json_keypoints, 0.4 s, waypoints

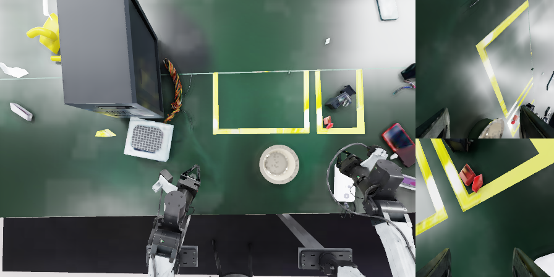R 424 -331 125, 59 -1 -81, -40 -87 -28, 49. L 361 208 171, 67 -29 -68, 63 -26 73, 55. Camera 463 143 962, 2 2 -100, 0 -100 -2
{"right": {"points": [353.3, -330.7, 222.3, 437.9, -301.1, 135.3, 410.3, -361.7, 115.5]}, "left": {"points": [280.6, 242.5, 252.6, 385.0, 198.4, 198.1, 337.6, 218.1, 143.2]}}

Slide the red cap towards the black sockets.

{"right": {"points": [350.8, -328.9, 232.4, 437.0, -296.2, 148.0, 411.4, -357.2, 126.9]}, "left": {"points": [280.7, 242.4, 252.6, 385.3, 198.2, 198.2, 337.2, 218.3, 142.7]}}
